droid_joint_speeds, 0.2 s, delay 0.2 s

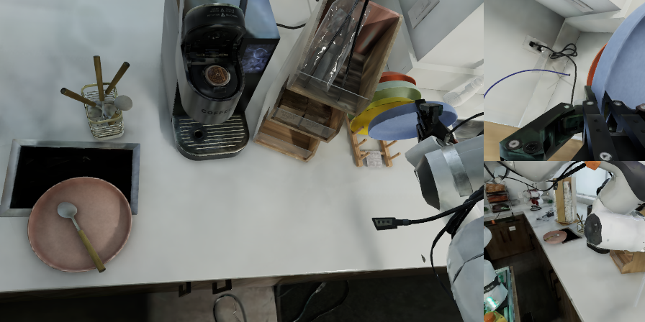R joints -28 19 -6 -102 125 156 111, 679 -425 270, 93 -22 -29, -36 -39 -85, 8. Camera 300 201 864, 36 -27 -89, -10 -96 25

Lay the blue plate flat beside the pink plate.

[0.00, 0.00, 0.00, 0.00, 0.00, 0.00, 0.00, 1.00]
